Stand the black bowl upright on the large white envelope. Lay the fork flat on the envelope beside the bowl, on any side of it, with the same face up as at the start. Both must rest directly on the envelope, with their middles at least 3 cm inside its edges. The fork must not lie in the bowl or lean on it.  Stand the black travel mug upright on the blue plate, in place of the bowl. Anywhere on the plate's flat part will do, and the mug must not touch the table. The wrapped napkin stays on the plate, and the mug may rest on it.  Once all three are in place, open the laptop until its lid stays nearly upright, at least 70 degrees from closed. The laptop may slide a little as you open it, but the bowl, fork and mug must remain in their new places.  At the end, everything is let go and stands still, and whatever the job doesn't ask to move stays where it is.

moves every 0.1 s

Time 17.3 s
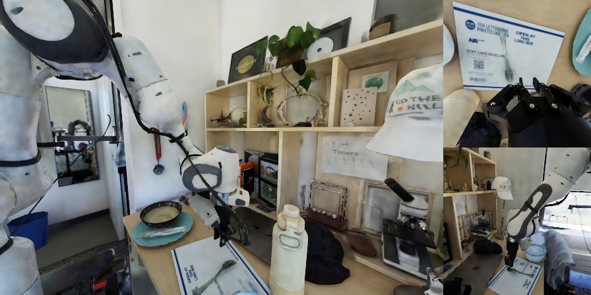C507 R499602381493599514443485580033e430457330

R451490506506508504500
R453490508506509503500
R450489511507510502500
R458490508506507501500
R457489508506507501500
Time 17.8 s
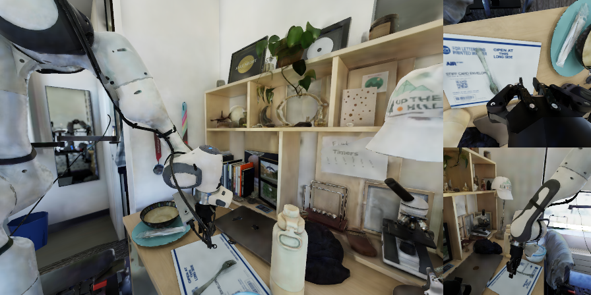C507 R484600386489597521453476585033e421454329

R456488509507507501500
R452488511507508501500
R460489507506506500500
R459489507506506500500
R457489508506507500500
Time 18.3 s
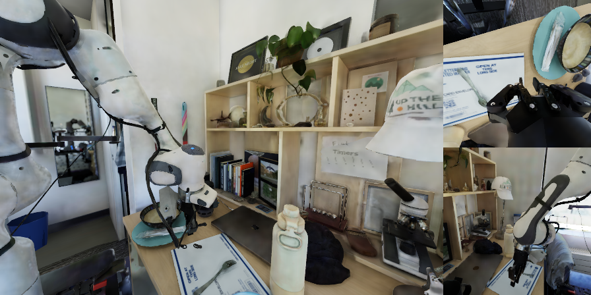C507 R470598392488595529463468587033e412451329

R453489510507508500500
R461490506505506499500
R461490506505506499500
R460489506506506500500
R456489509507508500500
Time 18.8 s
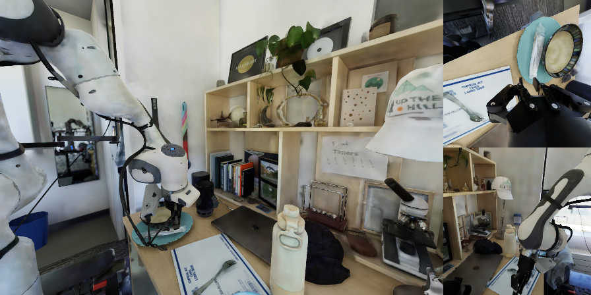C507 R455595398488592537473461588033e403449328

R464491505506506499500
R463491506506506499500
R461492507506507499500
R460492509506507500500
R466493506505506499500
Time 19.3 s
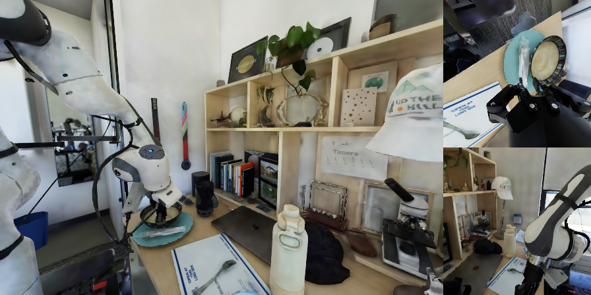C507 R440594403489589544482454587033e395449326

R474500506504504498500
R482505505503504498500
R487510505503503498500
R490512504
R492513505
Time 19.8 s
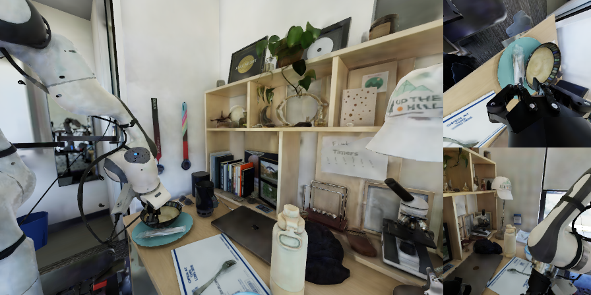C507 R433594406492587548486451586033e393449327

R494512507501501499500
R495511508
R495511508
R495511507500501500500
R495510507
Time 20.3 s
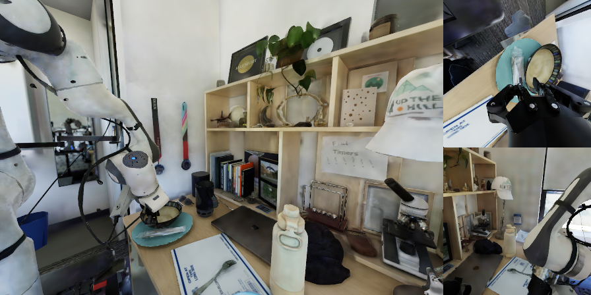C507 R431597408491587549487450586033e397449330

R497508505
R498506503
R499504502
R499503501
R500502501
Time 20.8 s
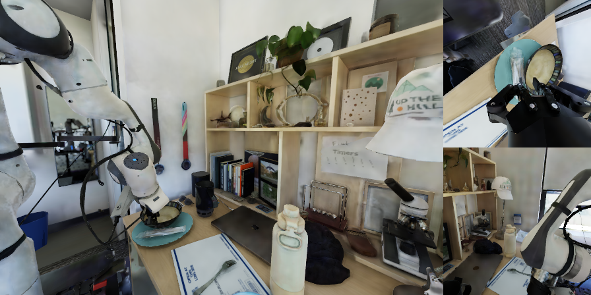C507 R431598409491587549488450586033e399450332

R500502500
R499502500
hold
hold
hold
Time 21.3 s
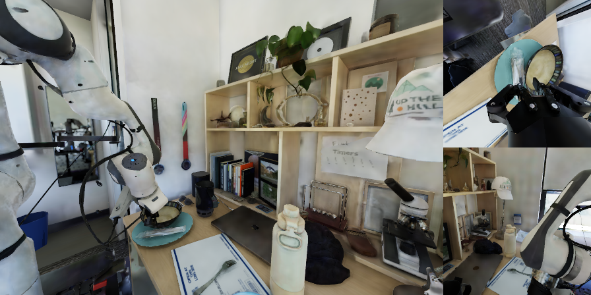C507 R430599409492587549487451586033e399450332

hold
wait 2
R500506503
R498513505
R498513505
R498516506
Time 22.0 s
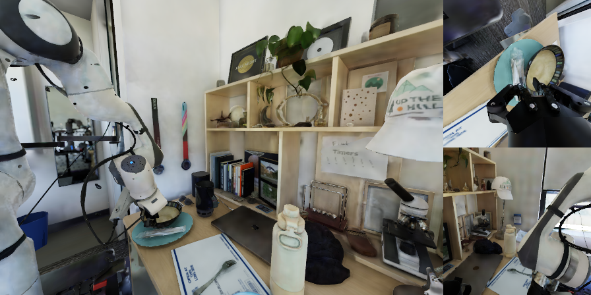C507 R430601410493587549487450586033e402451335

R500516507
R501514508
R502513508
R503512507
R504512506
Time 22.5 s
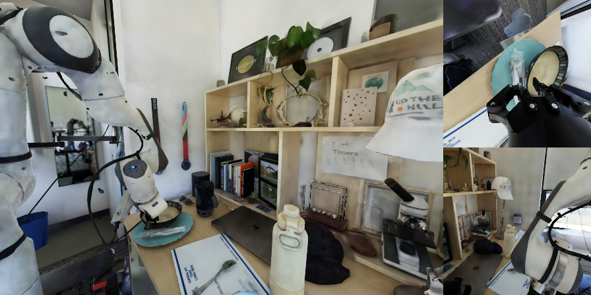C507 R429605413492587549487450586033e409453339

R503511505
R503510505
R502507504
R502505502
R502502501
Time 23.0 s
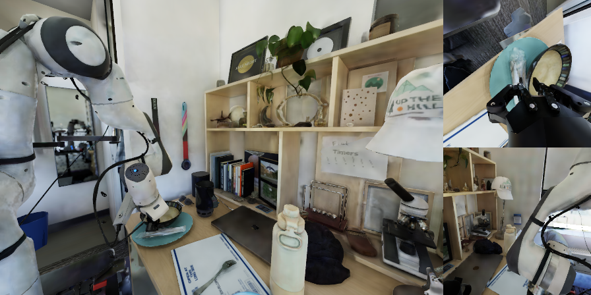C507 R429608414492587549487450586033e413455342

R502501500
R502500500
R502500500
hold
R501499500500500499467
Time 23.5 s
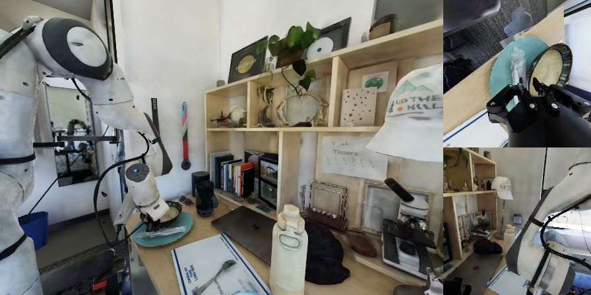C507 R429608414492587549487450586032e413455343

R501499500501500500467
R500499500501500500470
R500499500501500500479
R500499500501500500488
R500499499500500500493
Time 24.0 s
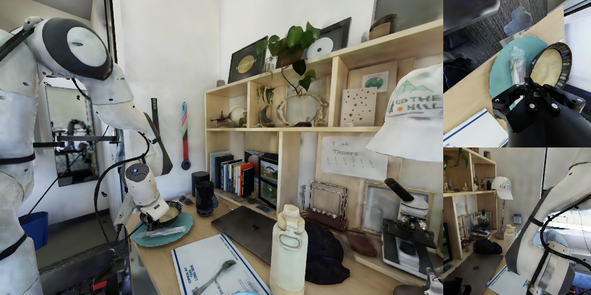C507 R429608414492587549487450586008e412455342

R501488498500500500493
R502478497500500500493
R503458495
R503440492
R502446492
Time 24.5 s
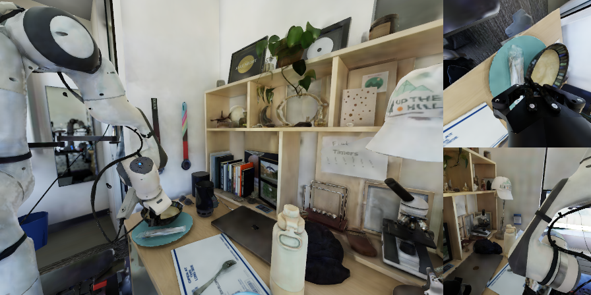C507 R431602414491588547487452587007e407452338

R499455494503502499493
R497469494503501499493
R496481496
R497487499
R497488502
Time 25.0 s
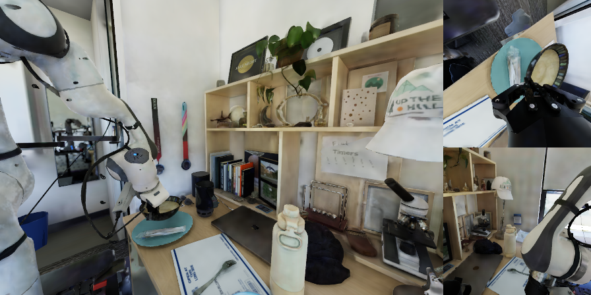C507 R431596412492588548486452586007e397449330

R499488504
R501489503
R502492502
R502496501
hold
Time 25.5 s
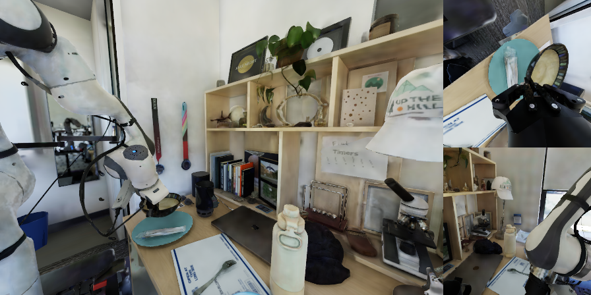C507 R430592412493587549487450586007e393449328

hold
R500502501
R500502501
R500502501
R508503491
R516503481
R525503471
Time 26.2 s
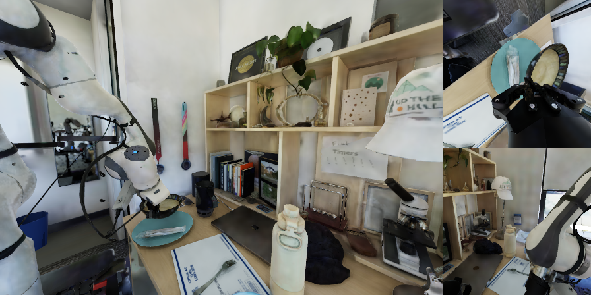C507 R432593410492587549487451586007e393449327

R532502464
R534500461
R527498469
R525498469
R525497468502498498493
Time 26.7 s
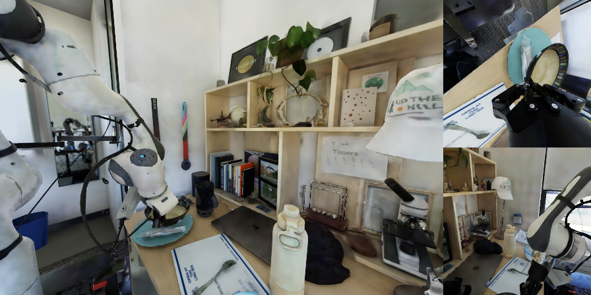C507 R443595397492587548489451587007e394448325

R528498465502498498493
R524498470502498498493
R526498469
R526498468502498499493
R529499465
